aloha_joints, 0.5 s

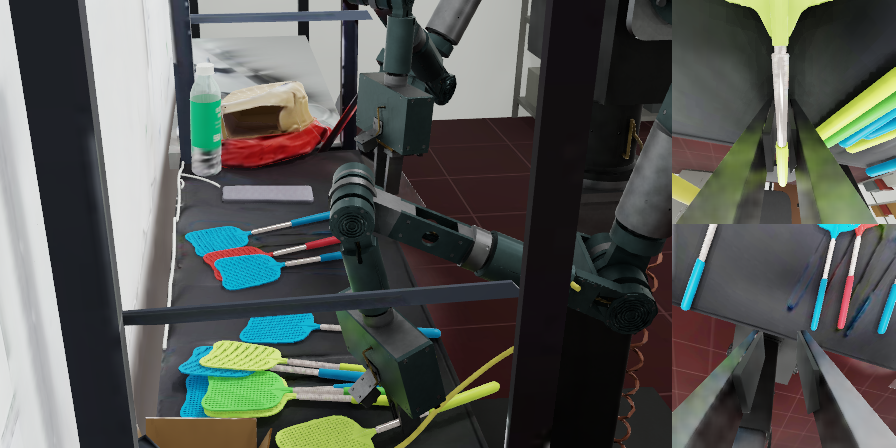R joints -58 106 46 -96 12 125 35, 334 -11 160, 7 3 -100, 31 -95 0, 25. L joints -101 -97 97 -101 -3 127 -30, 377 382 23, -25 -8 -96, 34 -94 -1, 7. Camera 559 1179 658, -11 -90 -42, -99 12 0
[-1.770, -1.686, 1.697, -1.768, -0.049, 2.218, -0.527, 0.09, -1.011, 1.851, 0.809, -1.667, 0.206, 2.181, 0.604, 0.31]

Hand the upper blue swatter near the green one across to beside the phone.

[-1.766, -1.668, 1.701, -1.767, -0.081, 2.214, -0.539, 0.28, -1.011, 1.851, 0.809, -1.667, 0.206, 2.181, 0.604, 0.30]
